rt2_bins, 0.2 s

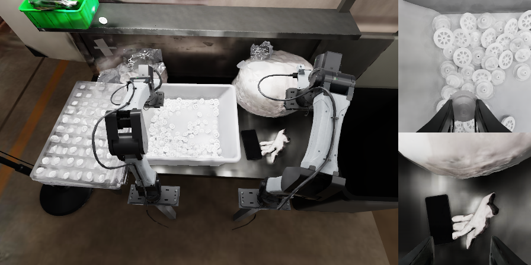R 276 -280 306, 44 0 -90, -1 -100 -1, 46. L 393 256 114, 35 -2 -94, 1 -100 2, 20. Camera -178 38 901, 48 1 -88, 4 -100 0

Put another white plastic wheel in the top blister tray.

0 128 128 128 128 128 128 135 127 142 131 128 128 127 215
